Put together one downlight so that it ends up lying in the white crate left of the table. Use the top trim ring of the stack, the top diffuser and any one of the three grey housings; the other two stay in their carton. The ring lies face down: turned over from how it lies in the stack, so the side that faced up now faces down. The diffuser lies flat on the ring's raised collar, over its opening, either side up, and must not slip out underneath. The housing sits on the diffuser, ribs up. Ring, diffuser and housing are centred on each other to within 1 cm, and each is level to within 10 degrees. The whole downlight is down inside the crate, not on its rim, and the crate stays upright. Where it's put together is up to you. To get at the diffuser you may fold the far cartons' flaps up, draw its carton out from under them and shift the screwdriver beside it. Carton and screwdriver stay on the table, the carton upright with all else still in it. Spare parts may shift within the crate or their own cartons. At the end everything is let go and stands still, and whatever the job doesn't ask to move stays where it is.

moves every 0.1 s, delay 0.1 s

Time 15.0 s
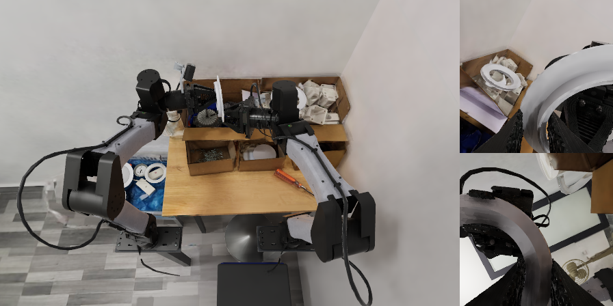C562 R490645355405520523508590456029 L492639368598500519516447416023

R500500501500500500516 L501502502
hold
hold
L501498500
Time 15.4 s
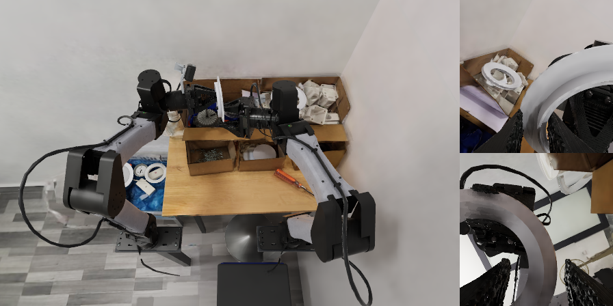C562 R490645355405520523508590456050 L492640369598500519516447417023

R505499500 L494498499
R510498498 L487498498
R520497496501500499500 L469501494498498503500
R529497494501500497500 L453502490496496506500
R530500495507500492500 L434505482492494514500
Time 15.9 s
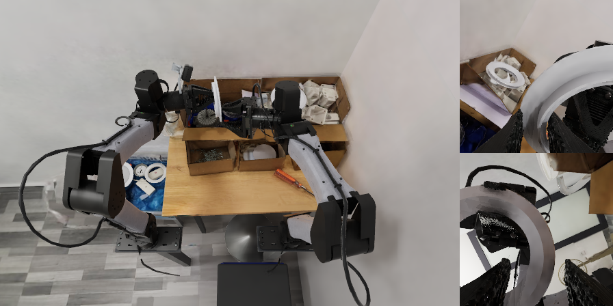C562 R493645355405520523509590458050 L487642370598501522519446418023

R527502496512498488500 L425506472488493520500
R518509498519496481496 L419510466482491527500
R512518501523495475500 L409517458475488533500
R509529503525493469495 L394525451468483539500
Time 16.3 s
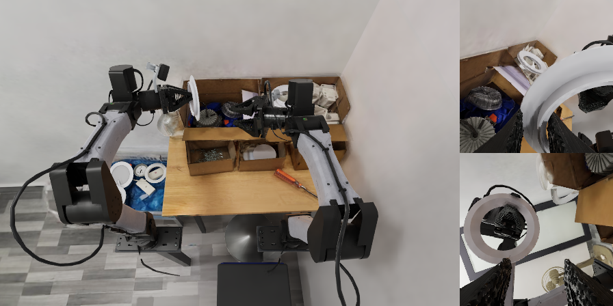C562 R500644355408528527520594473048 L469643371593517532536446424023

R510536507526492465500 L379532447462478545500
R511538504525488463500 L371540440456476549500
R513536502525486462500 L369544432451476550500
R516534499524483462500 L381551427450478548500
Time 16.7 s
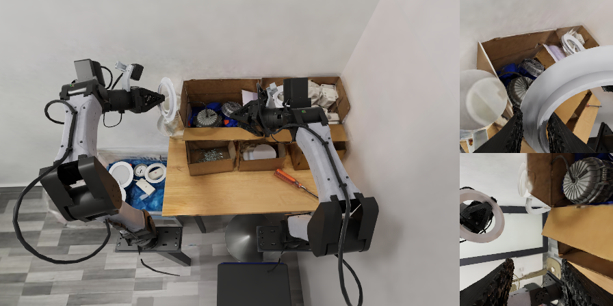C562 R502652356417547529550587503044 L442648371574548547567451445023

R517533497522480461500 L401556427452482542500
R519531494520477461500 L434567437457486533500
R521530492518475461500 L451572453465488528500
R523528489515472462495 L457580464471487525500
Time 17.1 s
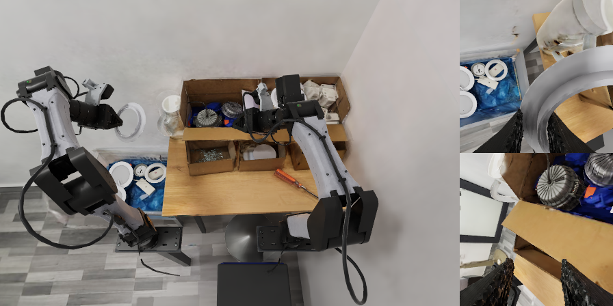C562 R504658355429564529570564531044 L412661359536586536593470478023

R525526488513470463495 L457581475478486525500
R526523486511468464495 L462580486486488522500
R527521483509467464500 L467581492490490519500
R528518481506465465500 L477583497495493513500
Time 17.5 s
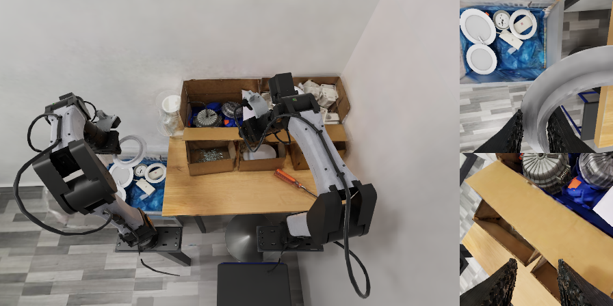C562 R509665353448582524572526565038 L401692347511599510599490496023

R530516481504464465500 L483583501499495509500
R531513481502462466500 L489583503502497506500
R532511479500461466500 L491583505503498505500
R532509478497461468500 L492584505504498504500
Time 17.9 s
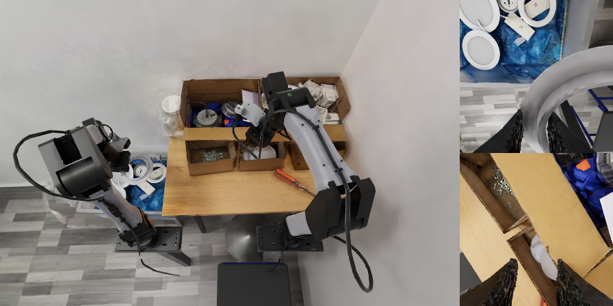C562 R515668349467593519547499588037 L398722344504600504600496499024

R533509478495462469500 L493584505505499504500
R530514481492468473500 L494581505505499504500
R527519483491472476500 L494578506506499504500
R521524487489481481500 L493571508506499504500
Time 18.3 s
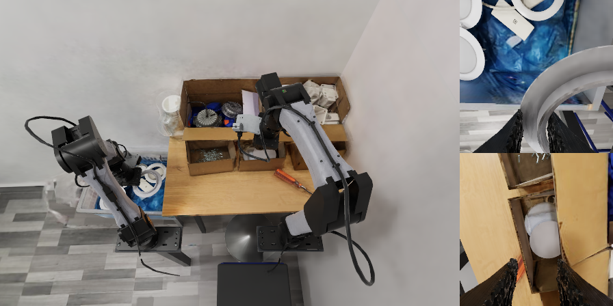C562 R521670346486598512512489599037 L399751342504600503600496500024

R517529489488488485500 L493565508505499503500
R514530488488494488500 L493555509505500503500
R512526490489497491500 L490547513505500503500
R509516493493499494500 L490538512504500503500
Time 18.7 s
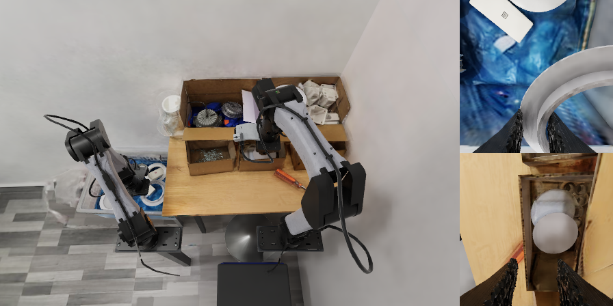C562 R524677344495600505498495600037 L400774341503600505600497500024

R507511496494500495500 L492533509503500502500
R507509495494500495500 L495525504
R507508495494501495500 L497519500
R507508495494501495500 L498512499
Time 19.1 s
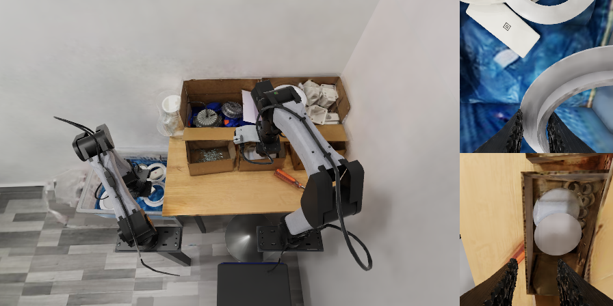C562 R524678344496600504496496600037 L399784344501600509600499500024

R507508495495501495500 L499509498
R507508495495501495500 L499506497
R507508495495501495500 L500504495497500498500
R507508494494501495500 L501503494497500498500
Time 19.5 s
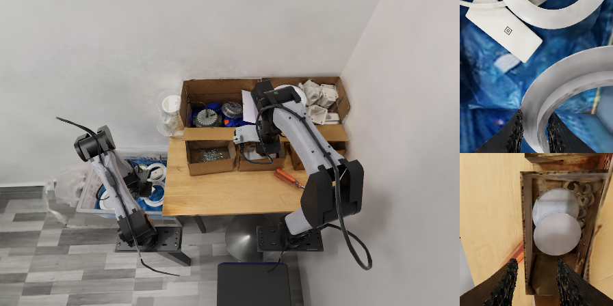C562 R524678344496600505496495600037 L398786345500599511600500500024

R507508493494501495500 L501503494497500498500
R506507493494501496500 L502503493496500498500
R506505493495501496500 L502503493496500498500
R506505493495501496500 L502503493496500498500
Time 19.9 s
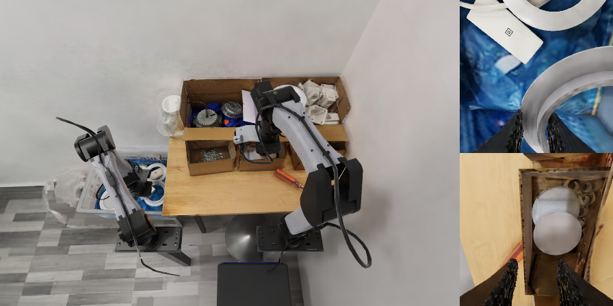C562 R525679344497600504496496600037 L398786345500599511600500500024

R506505493495501497500 L502503492496500498500
R505505493495501497500 L502503492496500498500
R505505493495501497500 L502503492497500498500
R505505493495501497500 L503503492497500498500
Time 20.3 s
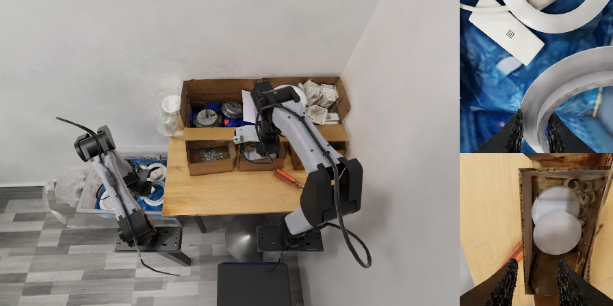C562 R525679344497600504496496600037 L397786346499599511600501500024

R505505493495501497500 L503503492497500498500
R505505493495501497500 L502502492497500498500
R505505493495501497500 L502502492497500498500
R505504493495501497500 L502502492497500498500
R504502493496501498500 L502502492497500498500
R504501493497501498500 L502502492497500498500
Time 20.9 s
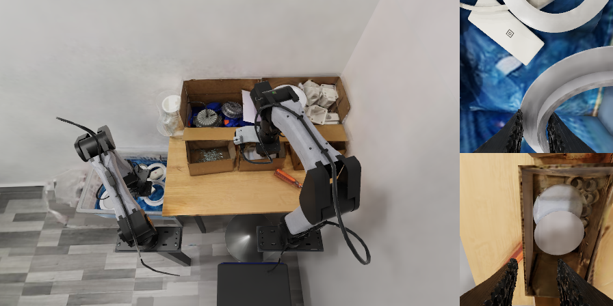C562 R525680344499600502496497600037 L398787346499599511600501500024

R503500493497501499500 L502502492497500498500
R503500493497501499500 L503502493497500498500
R503500494497501499500 L503501495497500499500
R503500494497501499500 L502500497
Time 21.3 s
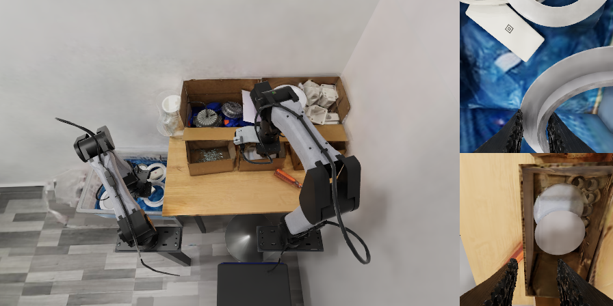C562 R525680344499600502496498600037 L398787344500600510600500501024

R503500493497501499500
R503500493497501499500
R503500493497501499500
R503500493497501499500
R502502495498500499495 L501503501
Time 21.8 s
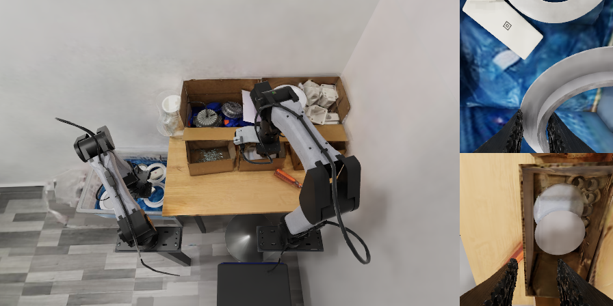C562 R525680344499600502496498600037 L398787344501600509600499501024

R500504498500500500495 L501506502501499500500
R500510497499499500494 L501514501
R499513496499499499500 L502520499
R498516499500499500495 L501526502
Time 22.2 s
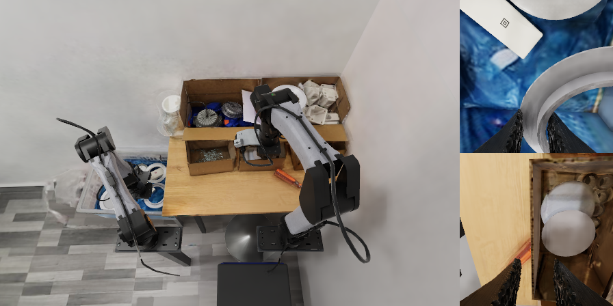C562 R526683341501600498496502600030 L398790343501600507600498501024

R496518503 L499528505503499502500
R496518507504500501500 L497530509504499502500
R495518510506500502500 L496531510504499502500
R494513512506500502500 L496530511504499502500
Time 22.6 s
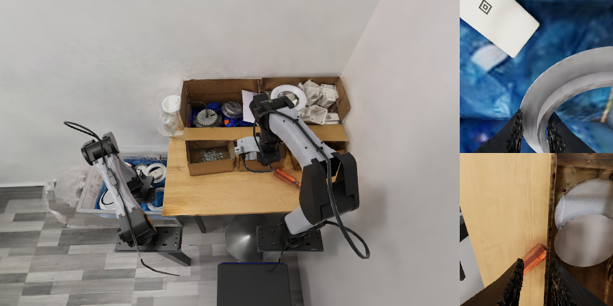C562 R527689338502600494495506600027 L399800341502600505600498501024

R494509512507500502500 L497529510504499502500
R494503512506500502495 L497523508504499502500
R495501511506500502495 L497518507504499502500
R496499510505500502492 L497511507504499502500
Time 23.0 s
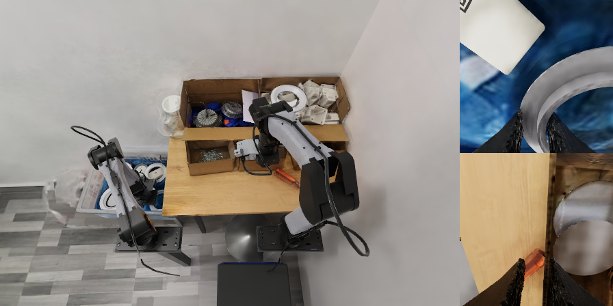C562 R527692339502600495495505600023 L399809342502600506600498501024

R496499509505500502492 L497507508504499502500
R496499508504500502492 L497503508504499502500
R496499507504500501493 L497502508503499502500
R497499503503500501494 L497501506503499501500
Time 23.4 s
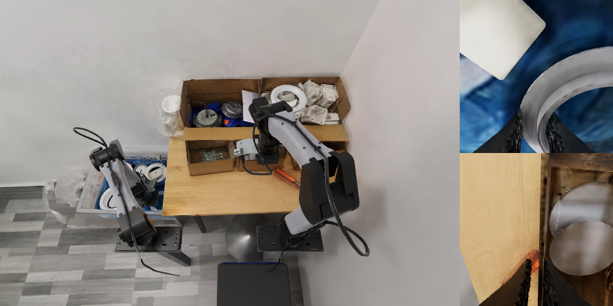C562 R526692340501600497495503600012 L399812342502600506600498501024

R498499499503500501495 L497500505
R498499490502499501495 L498500504502500501517
R499499482502499501495 L499500504502500501517
R501499472 L499500504502500501512
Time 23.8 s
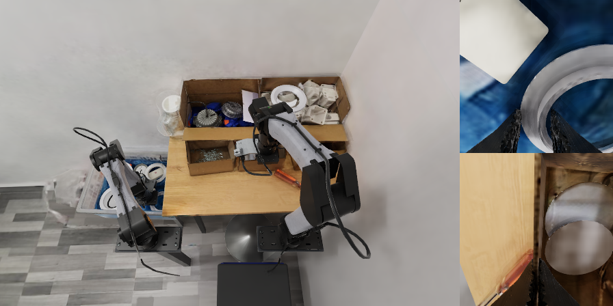C562 R526692340501600501494500600004 L399812342502600507600498501034

R502499463 L499500504
R502499458496500501506 L499500504
R503500455495500501500 L499500504
R503499454494500501500 L499496504
